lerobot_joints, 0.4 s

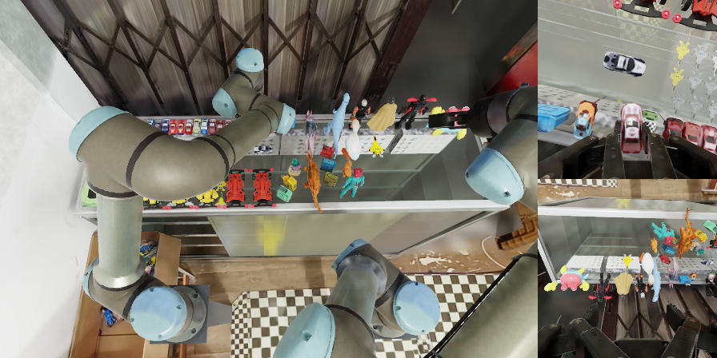R joints 45 -126 110 -96 -71 -41, 379 -368 436, 48 0 -88, -1 100 -1, 87. L joints 60 -56 90 -124 -90 -43, 640 85 54, 0 0 -100, -22 97 0, 28. Camera -13 55 1033, 40 -2 -92, -2 -100 1
{"right_j1.pos": 45.2, "right_j2.pos": -126.2, "right_j3.pos": 109.9, "right_j4.pos": -96.0, "right_j5.pos": -70.5, "right_j6.pos": -41.0, "right_grip.pos": 100, "left_j1.pos": 59.9, "left_j2.pos": -56.4, "left_j3.pos": 89.6, "left_j4.pos": -124.1, "left_j5.pos": -90.4, "left_j6.pos": -42.5, "left_grip.pos": 32}

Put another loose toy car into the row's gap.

{"right_j1.pos": 45.2, "right_j2.pos": -126.2, "right_j3.pos": 109.9, "right_j4.pos": -96.0, "right_j5.pos": -70.5, "right_j6.pos": -41.0, "right_grip.pos": 100, "left_j1.pos": 59.6, "left_j2.pos": -54.5, "left_j3.pos": 86.8, "left_j4.pos": -123.2, "left_j5.pos": -90.4, "left_j6.pos": -30.1, "left_grip.pos": 30}
